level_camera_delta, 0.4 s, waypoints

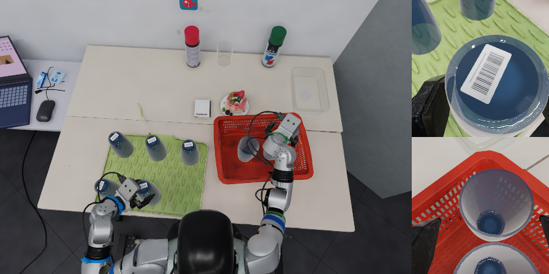R 293 863 394, 46 64 62, 79 2 -61, 81. L -199 888 187, 58 60 56, 71 -4 -70, 64. Camera 1015, 0 92 39, 100 0 0

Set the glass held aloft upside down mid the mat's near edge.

R504505497498502498501 L491499500501497502484
